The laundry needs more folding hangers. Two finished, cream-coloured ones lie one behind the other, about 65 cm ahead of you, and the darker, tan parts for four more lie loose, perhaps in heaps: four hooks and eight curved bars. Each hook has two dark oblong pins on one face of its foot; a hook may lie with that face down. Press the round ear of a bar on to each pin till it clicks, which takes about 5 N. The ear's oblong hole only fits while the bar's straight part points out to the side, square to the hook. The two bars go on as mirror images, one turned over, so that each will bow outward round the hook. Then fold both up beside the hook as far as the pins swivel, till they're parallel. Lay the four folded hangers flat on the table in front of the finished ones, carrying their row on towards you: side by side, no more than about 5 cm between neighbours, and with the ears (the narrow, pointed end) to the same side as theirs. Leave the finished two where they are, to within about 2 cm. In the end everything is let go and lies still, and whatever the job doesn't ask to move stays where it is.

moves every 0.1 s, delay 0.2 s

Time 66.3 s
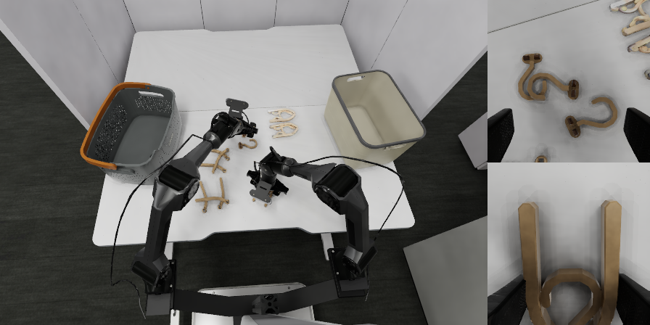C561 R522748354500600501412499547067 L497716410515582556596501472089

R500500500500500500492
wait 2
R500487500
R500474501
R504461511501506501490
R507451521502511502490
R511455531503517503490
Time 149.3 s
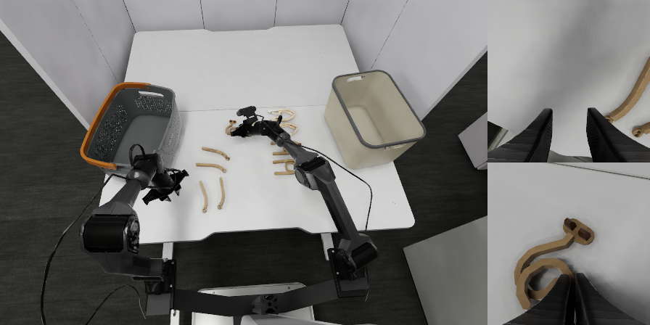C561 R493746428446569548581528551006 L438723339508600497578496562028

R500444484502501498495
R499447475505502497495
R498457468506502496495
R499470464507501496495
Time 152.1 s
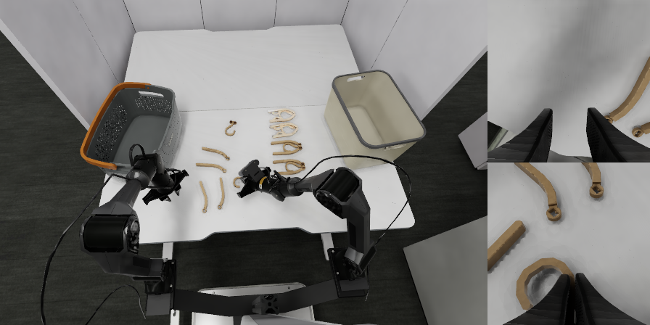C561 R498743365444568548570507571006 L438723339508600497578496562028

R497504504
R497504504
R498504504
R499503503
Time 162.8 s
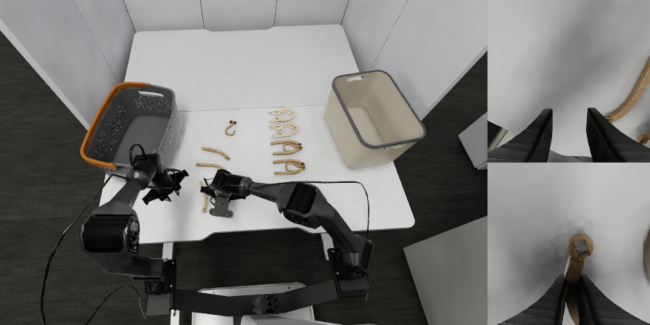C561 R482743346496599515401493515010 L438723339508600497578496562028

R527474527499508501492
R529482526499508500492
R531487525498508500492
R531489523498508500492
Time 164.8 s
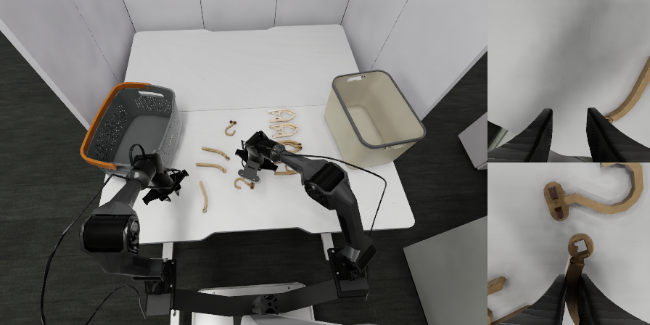C561 R512736374502599514410496543010 L438723339508600497578496562028

R497496500
R497496500
R497496500
R498496500
R498496501
R499496501
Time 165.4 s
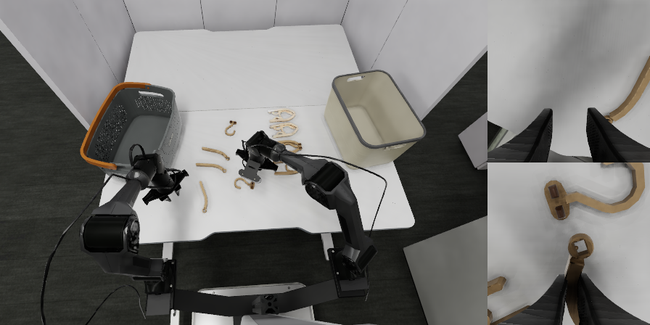C561 R513737374502599513410496543010 L438723339508600497578496562028

R499496502
R499497502
R499498501
hold
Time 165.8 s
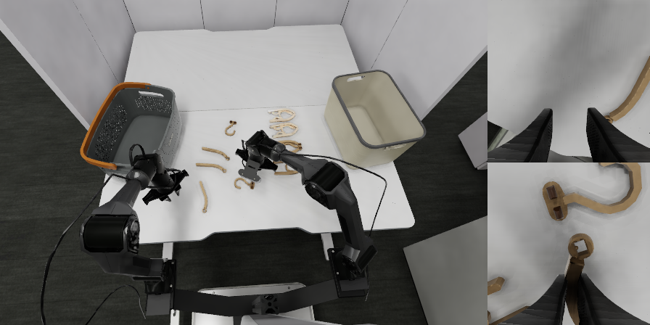C561 R512736374501599513410495543010 L438723339508600497578496562028

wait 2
R502505496501502499492
R504511493501503499492
R506515492501503499492
R505512494
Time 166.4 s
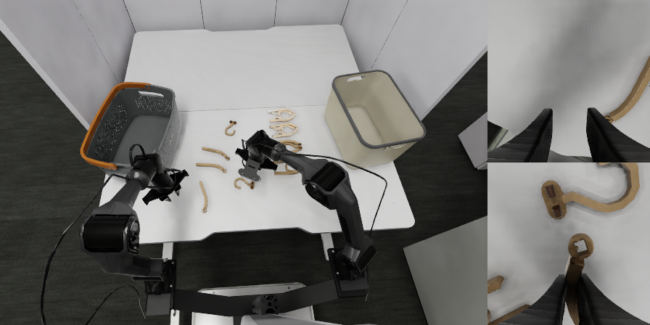C561 R512736374501599514410495544010 L438723339508600497578496562028

R503510495501501498492
R503508495
R503509495502501498492
R504510494
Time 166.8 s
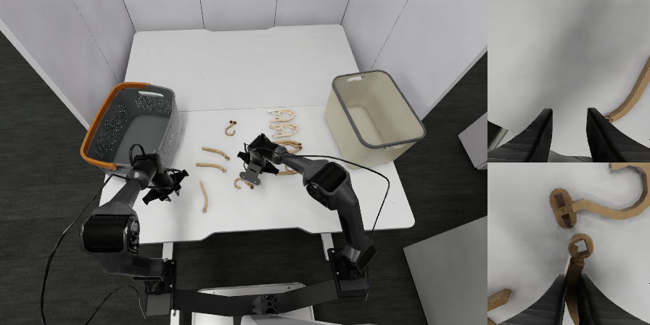C561 R514740372501599514412495547010 L438723339508600497578496562028

R503510495502501498492
R503510495
R502507496
R502505497
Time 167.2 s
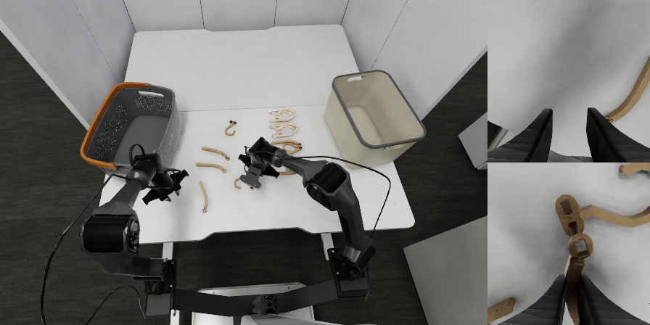C561 R515742370502599515412495548010 L438723339508600497578496562028

R501503498
R501502499
R501502499
R501502499
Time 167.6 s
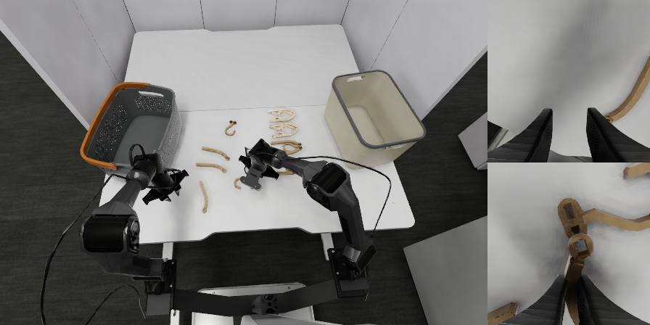C561 R515743370503599515413495548010 L438723339508600497578496562028

R501502499
R501502499
hold
hold
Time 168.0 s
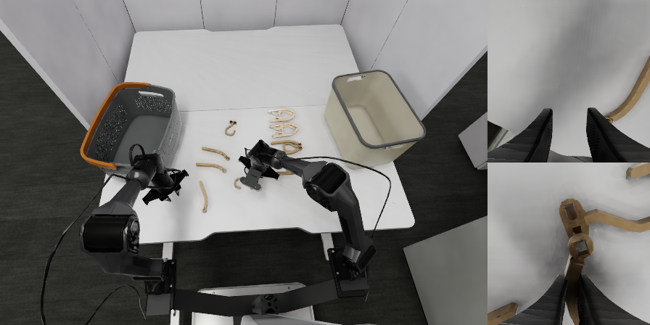C561 R515743370503599516412496548010 L438723339508600497578496562028

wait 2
R499500499500501500492
hold
R500502499
R501503498
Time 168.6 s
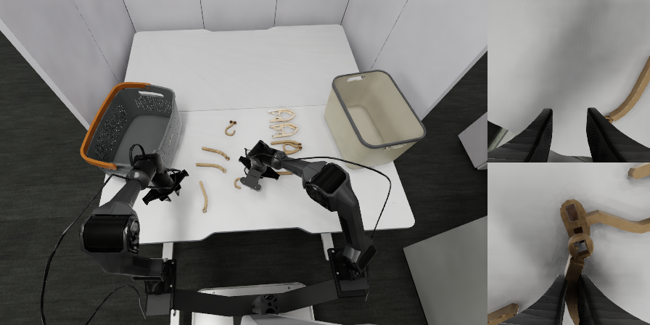C561 R515743369504599516412496548010 L438723339508600497578496562028

R501505499
R501505499
R500505500
R500506500
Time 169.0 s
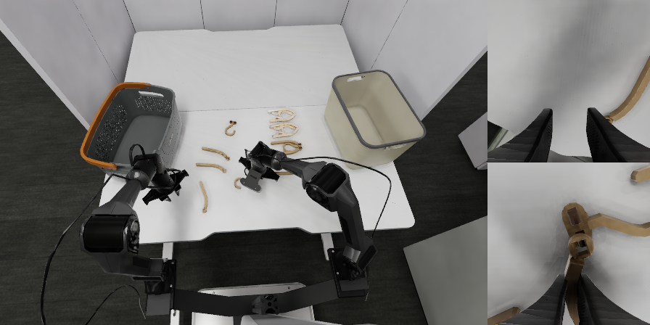C561 R515744369504599516413496548010 L438723339508600497578496562028

R499507501
R499509501
R502514498
R504518496500500498492
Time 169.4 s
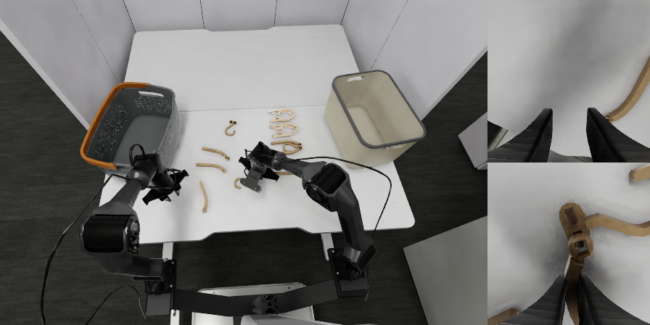C561 R515745369503599517413495548010 L438723339508600497578496562028

R506520493499500497492
R507520492497500496492
R508520491496500496492
R509521491495500496492
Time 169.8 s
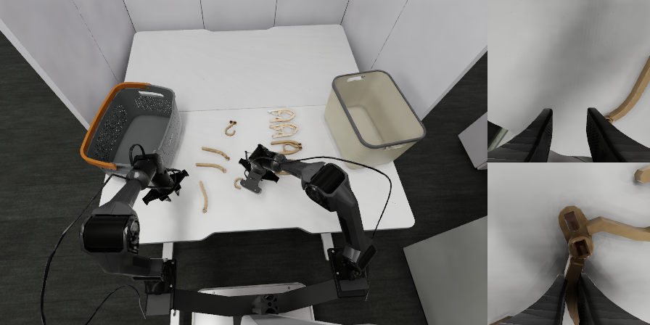C561 R515747369503598518413493548010 L438723339508600497578496562028

R510524489495500496492
R511526488494500495492
R512528487494500495492
R513528487493500495492
R513527487493500493492
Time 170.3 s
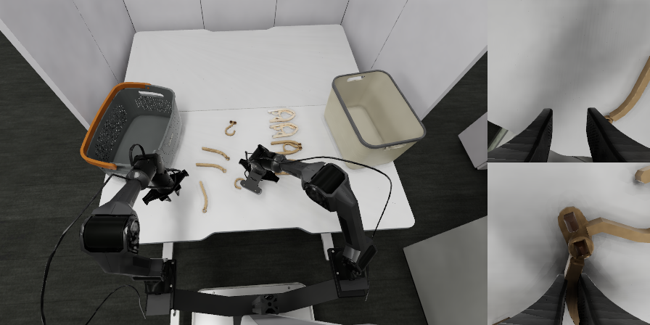C561 R515747369502598518413493548010 L438723339508600497578496562028

R512526488493500490492
R512526487493501488492
R512526488493501487492
R512526488493500489492
R512526488493500491492
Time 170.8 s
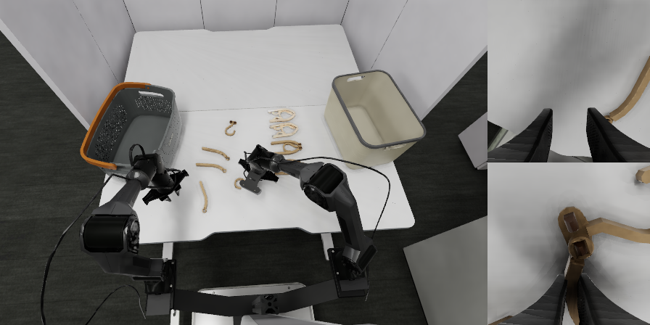C561 R515747369506598518413496548010 L438723339508600497578496562028

R512526488493500492492
R511526488493500493492
R511526488494500493492
R511526488494500493492
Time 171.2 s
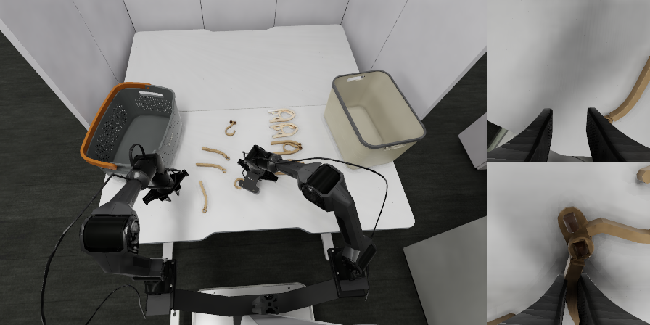C561 R515747369508598518413499549010 L438723339508600497578496562028

R511526488494500493492
R511526488494500493492
R511526488493500493492
R508520491494500498492 L512505507499505500500
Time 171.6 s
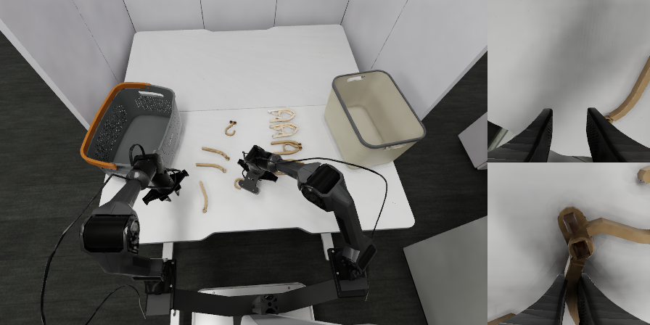C561 R515747369509598518413499549010 L438723339508600497578496562028

R505514494495500503492 L525510514497509500500
R504513495495500504492 L526511515497510500500
R503508496496500503492 L529514516496510500500
R500502498498500502492 L532517517496510500500
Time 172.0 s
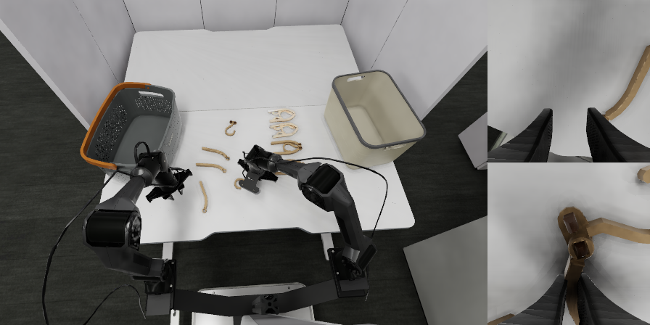C561 R515747369507598517412498548010 L441724342508600496582496558028

R499497500499500502492 L536520519496512500500
R499498500 L527516513497508500500
R499499499499501502516 L527518512497508500500
R500499500499501502516 L529521514497509500500
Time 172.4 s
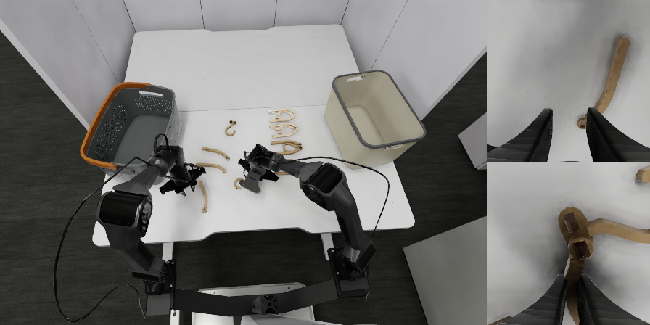C561 R515747369505599516412497548010 L451729347506599490588499548028

R500499500500501501511 L533523515497511500500
L523516510498508500500
L513509506499504500500
R500485499 L506504503
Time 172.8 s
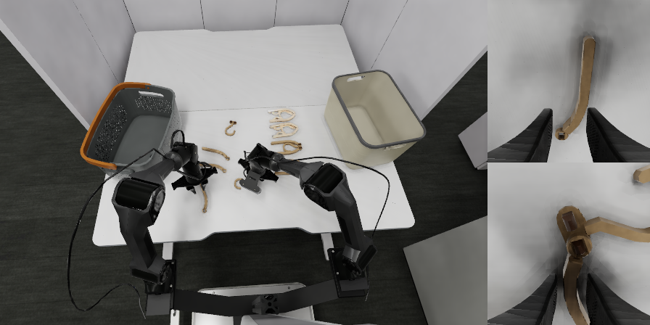C561 R515747369504599517412496548024 L460736351505599486593501538028

R500470500 L504503502
R499465497498508504510 L503503501
R499468494496515506510 L503503501
R499477491494520508505 L503502501
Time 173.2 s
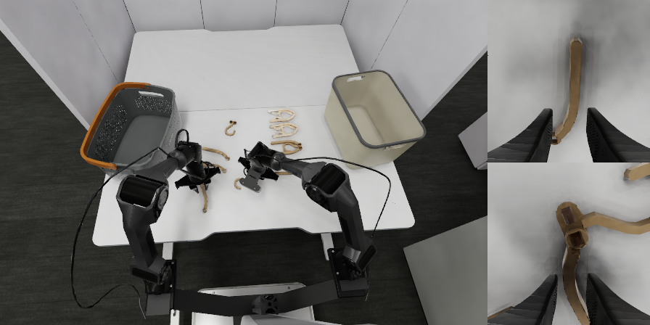C561 R514740369503599517413494549028 L461736352505599486593501537028

R499485490493523508500 L502501501
R498489490492524508500
R498490490492524508500
R498490490492524507500
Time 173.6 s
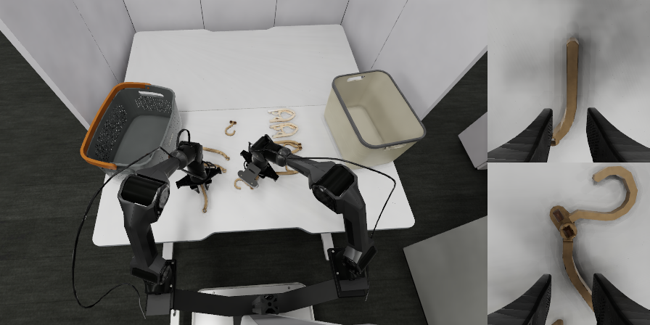C561 R514735367498599511425491566033 L461737352504599485593501537028

R498489490492523507500
R498490489492523507500
R498490489491523507500
R499491488491524506500
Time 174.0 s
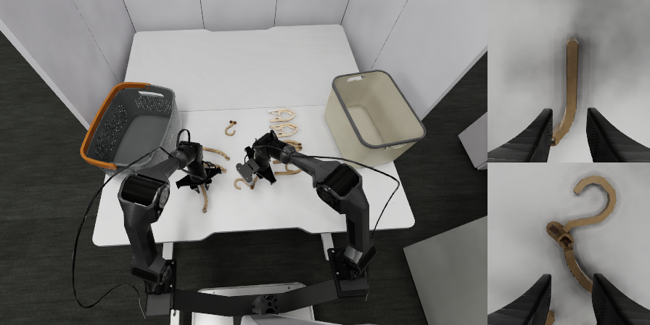C561 R513731364491599505445491583033 L461737352505599485593501537028

R499492488490524506500
R499492488490524506500
R499491488490523506500
R498490488490523506500
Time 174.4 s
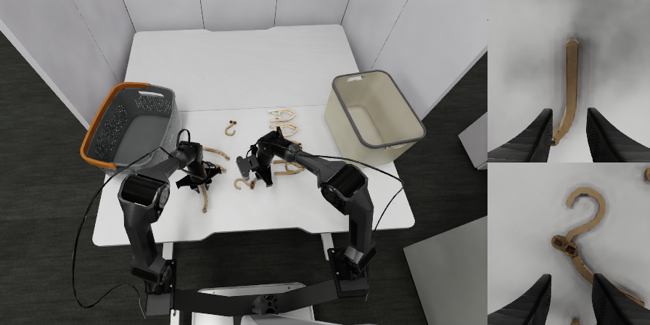C561 R512728361485599500469495595033 L461737352505599485593501537028

R498490488489523506500
R498490488489523506500
R498491488488523505500
R498491488488523505500
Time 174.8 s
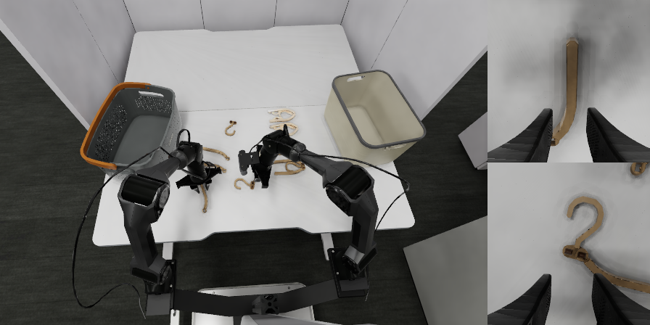C561 R511725358477597495494503600033 L461737352505599485593501537028

R498491488488522505500
R498490488488522505500
R498490489488522505500
R497489489487522505500
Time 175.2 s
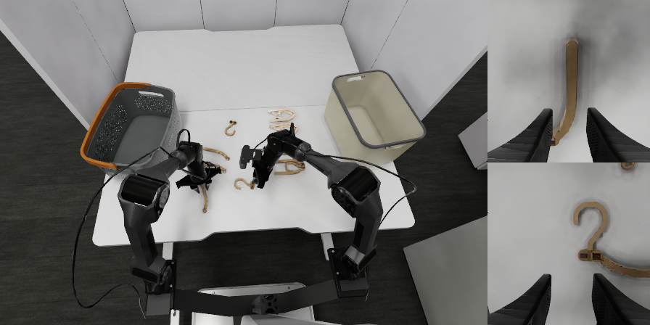C561 R510722356470595491519515597033 L461737352505599485593501537028

R497489489487522505500
R497490489487522505500
R497490489486522505500
R497490490486521505500
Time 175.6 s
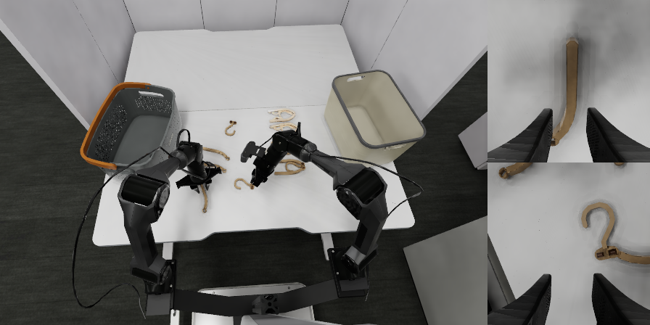C561 R509718353463592488541528587033 L461737352505599485593501537028

R497489491486521505500
R497489491486521505500
R497489490486521505500
R496489490486521505500
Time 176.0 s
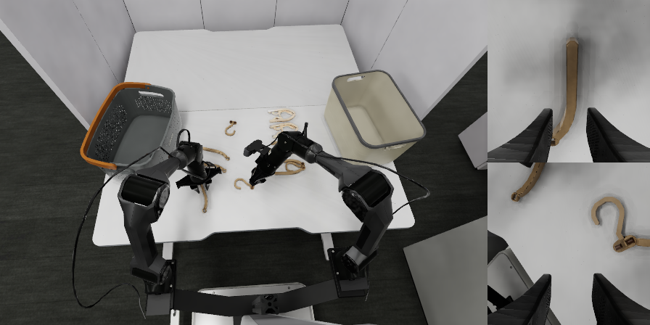C561 R509715350455588485558542570033 L461737352505599485593501537028

R496488491485521505500
R496488492485520505500
R496488493485520505500
R497489493485520505500
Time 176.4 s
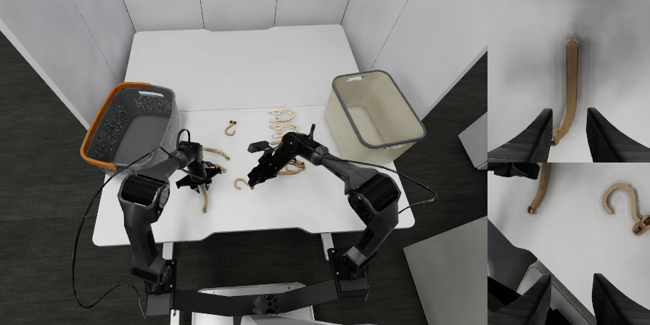C561 R508711347447583483570554547033 L461737352505599485593501537028

R496489493485520505500
R496489493484520505500
R496488494484520505500
R496488494484520505500
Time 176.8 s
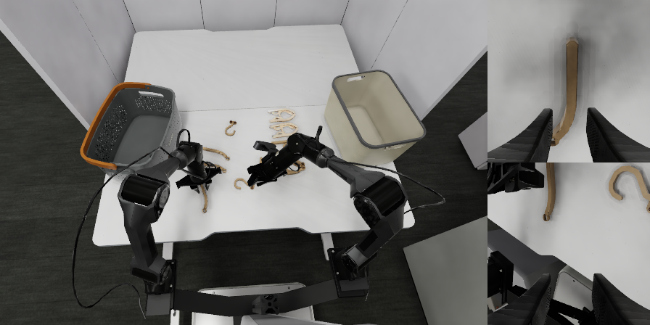C561 R507708344440578482575562521033 L461737352505599485593501537028

R496488494484519505500
R496488494484519505500
R497488494483519505500
R497488494483519506500
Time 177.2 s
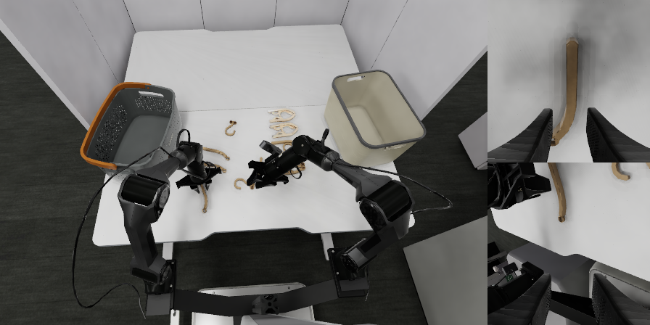C561 R506704342433572483574567494033 L461737352505599485593501537028

R497488495483518506500
R497488495483518506500
R496488495482517506500
R497488495483516505500
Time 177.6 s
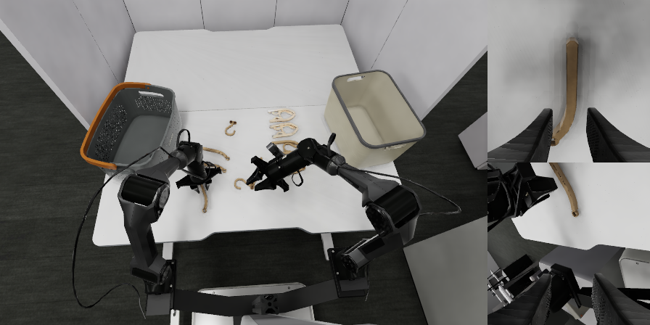C561 R506701340426566485567567467033 L461737352505599485593501537028

R497490496484514505500
R498491496487512504500
R498492497487511504500
R498491497487512504500
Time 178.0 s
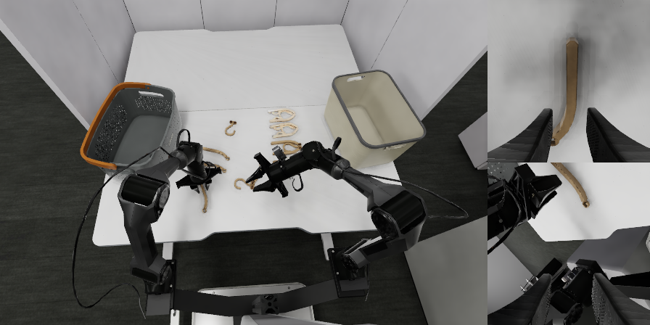C561 R505697338421560487556562444033 L461737352505599485593501537028

R498492497487511504500
R498494498491507503500
R498497499495504502500
hold
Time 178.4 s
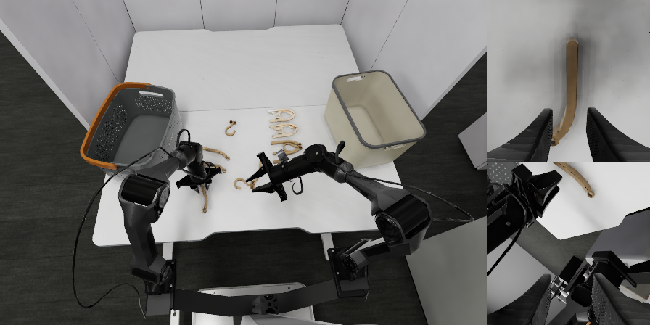C561 R505695337418556490546555431033 L461737352505599485593501537028

hold
hold
hold
L501512499
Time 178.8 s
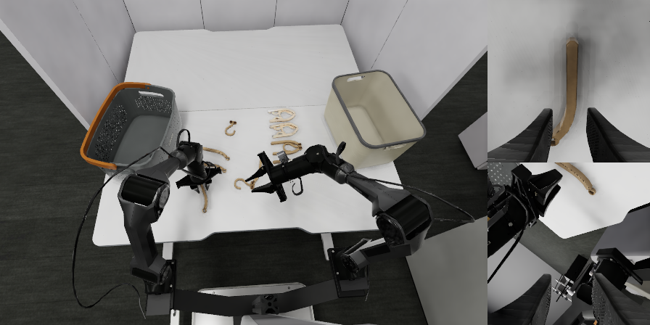C561 R505695337417555490544554428033 L461737352505599485593501537028

L503523498
L503527497
L502526495
L500518495
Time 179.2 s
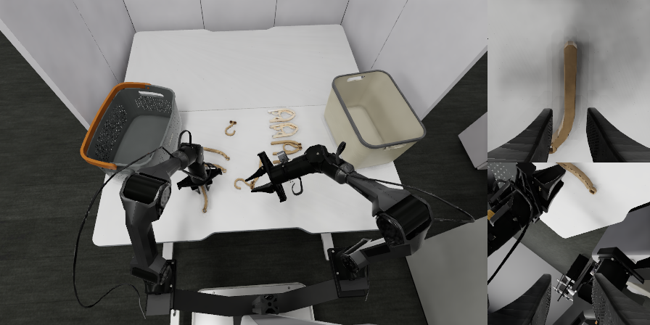C561 R504694337417555490544554428033 L462741352505599486593501537028

L500512495
L500507496
L499504496
L499503496
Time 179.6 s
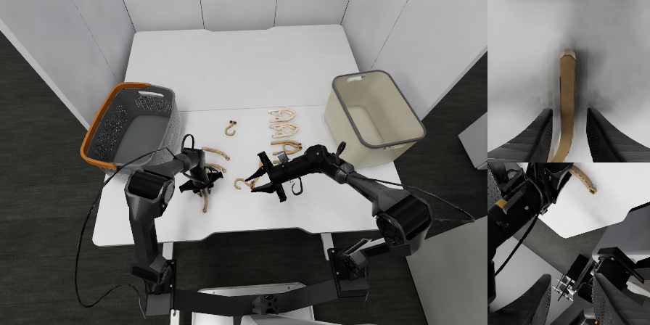C561 R504694337417555490544554428033 L462746352505599486593501537028

L499502496
L499502496
L499502496
L499502496500500500472
L499501498500500500472
L500500499500500500487
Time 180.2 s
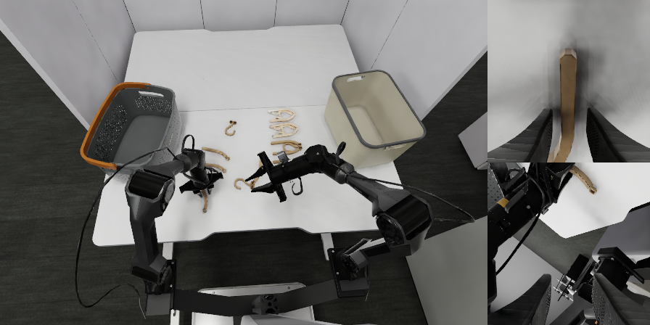C561 R504694337417555490544554428033 L462747351505599486593501537021

L500500500500500500492
L500500500500500500492
L500500500500500500492
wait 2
L500485500501500500492
L500470500502501499492
L501460505509504498492
L502455509515507498492
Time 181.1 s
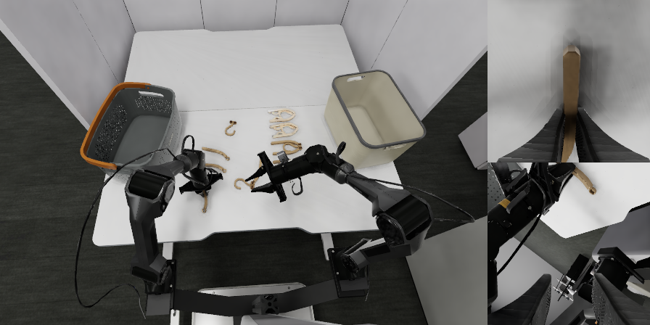C561 R504694337417555490544554428033 L462746351505599486593501537009

L502462513519509498492
L502469514521510498492
L502475516523511498492
L503477517524512498492
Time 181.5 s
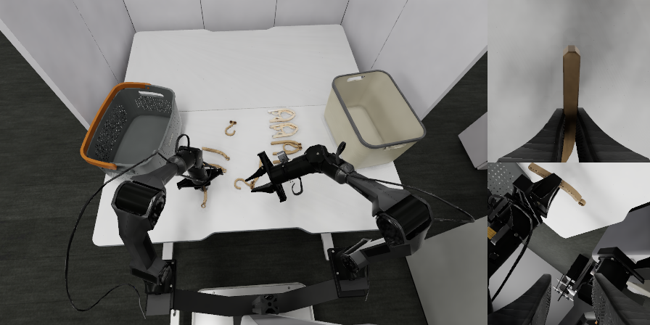C561 R504694337417555490544554428033 L463734352507600499595493531009

L505477518524513499492
L506476518524513499492
L508474517524513499491
L509474516524514499491
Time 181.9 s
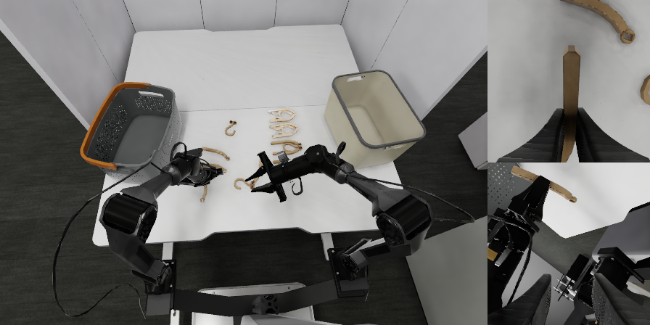C561 R504694337417555490544554428033 L465728356511597521598486517010

L511473514523514498491
L512472514523514498491
L513471512524514498491
L514470511524514498491
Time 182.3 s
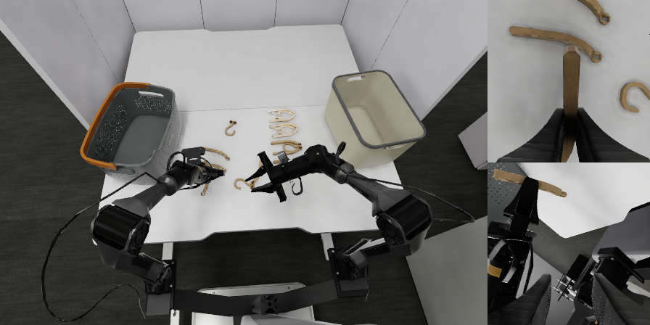C561 R504694337417555490544554428033 L467722360516590541598482499010

L516470509524514499491
L517469508524515499491
L518468505524515498491
L519468503523515497491
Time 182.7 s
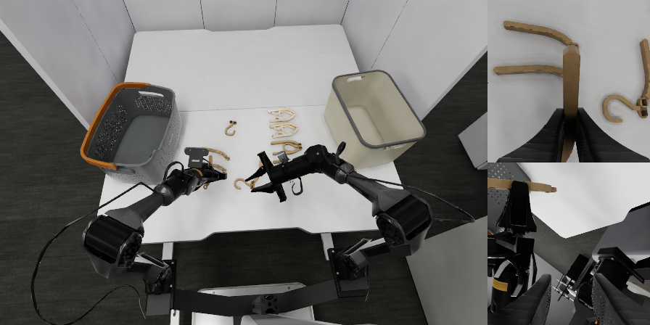C561 R504694337417555490544554428033 L472716361525578557597484480010

L521467501523515497491
L522467499523515497491
L522467495523516497491
L523467492523516496491
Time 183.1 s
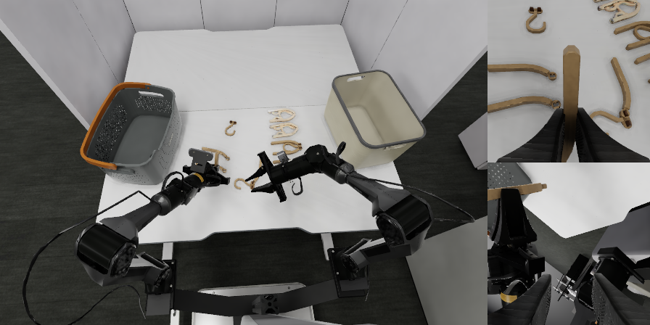C561 R504694337417555490544554428033 L477709361536564568592489462010

L523468488522516495491
L524468486522516495491
L524468482522517495491
L524469479522517495491
